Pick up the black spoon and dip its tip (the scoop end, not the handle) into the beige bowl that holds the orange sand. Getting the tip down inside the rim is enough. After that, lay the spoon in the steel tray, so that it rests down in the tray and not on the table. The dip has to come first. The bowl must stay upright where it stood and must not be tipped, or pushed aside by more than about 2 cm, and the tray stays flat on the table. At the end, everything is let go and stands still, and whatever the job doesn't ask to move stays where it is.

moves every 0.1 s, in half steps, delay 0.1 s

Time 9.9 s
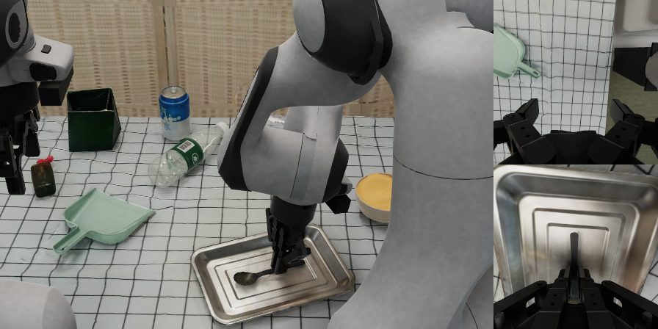C537 R515715459485599493540500408008e539563395 L423647437498600497503497400085e429561321

hold
R500498502500498502540
R500496502500498502540
R500492500500500500540
R498490498500500500540
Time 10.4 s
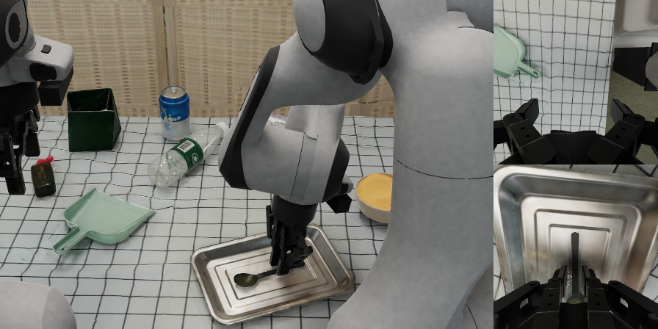C537 R516715459485599493541500409024e539562395 L423647437498600497503497400085e429561321

R498478496500500500540
R500470496500500500540
R502442496498500500539
R500422496498500500531
R500404496498500500522
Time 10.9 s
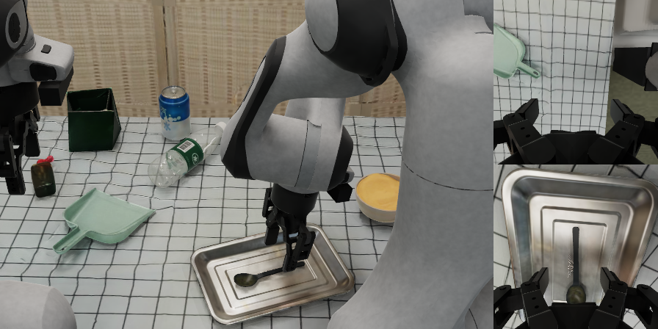C537 R515706459484599494541501409067e542559389 L423647437498600497503497400085e429561321

R502404494500500498513
R504428494
R504446496
R504478496
R502492498
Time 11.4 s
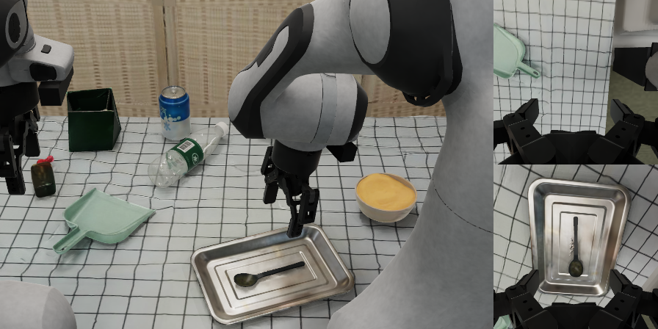C537 R515688459484599494541501409085e549554373 L423647437498600497503497400085e429561321

hold
hold
hold
hold
hold
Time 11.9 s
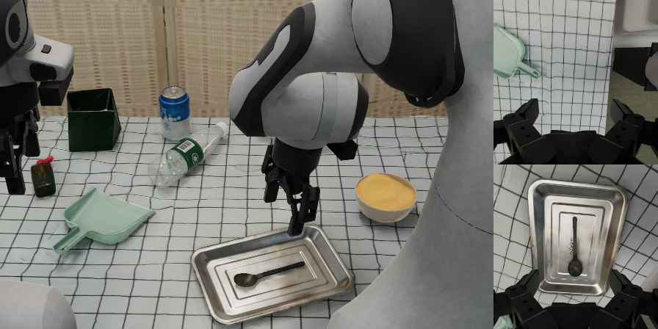C537 R515687459485599493541500409085e549554373 L423647437498600497503497400085e429561321

hold
hold
hold
hold
hold
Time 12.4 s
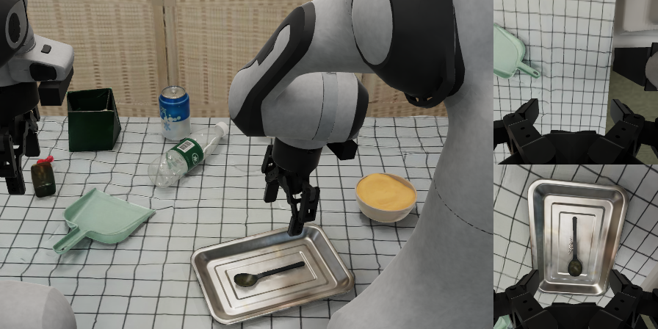C537 R515687459485599493541500409085e549554373 L423647437498600497503497400085e429561321

hold
hold
hold
hold
hold
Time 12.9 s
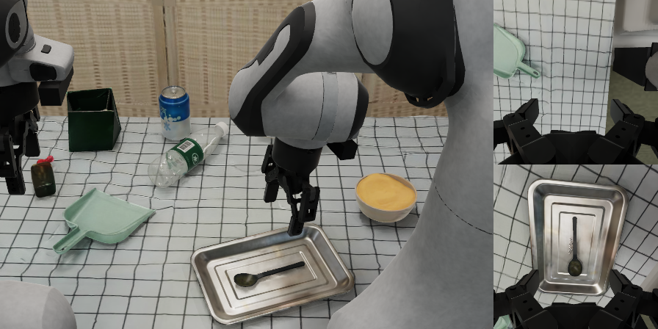C537 R515687459485599493541500409085e549554373 L423647437498600497503497400085e429561321

done
